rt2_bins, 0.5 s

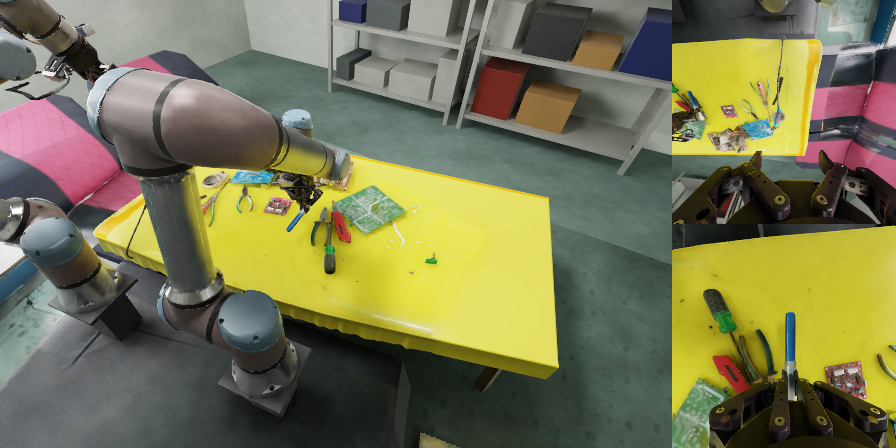R 470 -156 74, -1 0 -100, 4 100 0, 11. L 373 331 414, 48 -2 -87, 1 100 -2, 88. Camera -277 -577 823, 67 28 -69, 38 -92 0

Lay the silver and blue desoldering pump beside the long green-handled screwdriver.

0 19 125 101 128 128 105 255 128 128 128 128 128 128 0
